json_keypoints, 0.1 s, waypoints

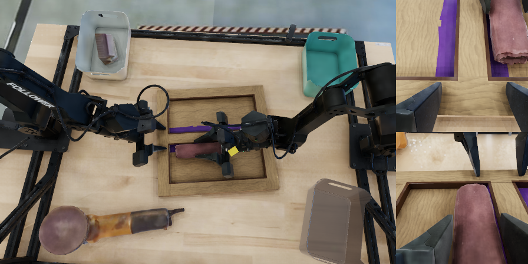R -35 27 39, -11 92 -37, 99 12 0, 38. L -8 134 35, 9 -71 -70, -99 -13 0, 55. Camera -276 25 795, 36 1 -93, 6 -100 1
{"right": {"points": [-21.6, -83.3, 83.7, -64.4, 23.6, 38.9, -6.4, 30.8, 38.9]}, "left": {"points": [-19.0, 219.6, 118.3, -45.7, 129.6, 34.5, 29.1, 139.1, 34.5]}}

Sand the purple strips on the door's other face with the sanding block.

{"right": {"points": [-17.1, -113.5, 83.1, -41.2, -4.9, 37.0, -21.3, -2.3, 37.0]}, "left": {"points": [-18.4, 219.6, 118.5, -45.7, 131.7, 32.7, 29.3, 140.8, 32.7]}}
